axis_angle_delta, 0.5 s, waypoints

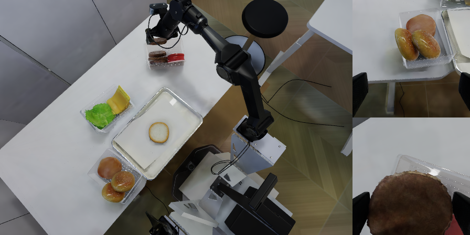R 576 -281 126, 44 18 -88, -28 -90 -33, 91. L 95 289 168, 80 3 -61, 0 -100 -6, 100. Camera 161 42 759, 16 -18 -97, -73 -68 1

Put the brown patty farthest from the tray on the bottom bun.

right position: -14.9 11.9 1.1; rotation: -0.39 -0.58 0.72 22.8; gripper: 8.5
